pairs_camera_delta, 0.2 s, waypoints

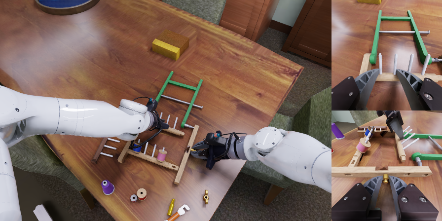R 105 148 862, -71 16 68, 36 -75 55, 13. L -42 41 921, 21 5 98, 93 29 -22, 36. Camera 804, 0 -59 -81

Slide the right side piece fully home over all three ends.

R: position x=-2 y=-1 z=+1 rotation rx=-0.1 ry=+0.0 rz=+0.2 grip=-13 | L: position x=+0 y=+0 z=+0 grip=-36
